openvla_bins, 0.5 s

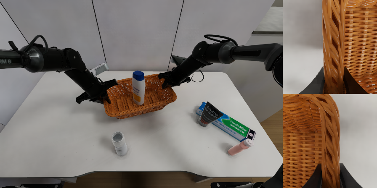R 114 -38 596, -44 44 79, 88 5 46, 11. L -144 29 529, 31 57 76, 90 -43 -4, 11. Camera 552, 1 -65 -76

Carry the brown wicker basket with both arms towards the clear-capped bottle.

120 159 161 128 127 127 1 119 158 161 129 128 127 0
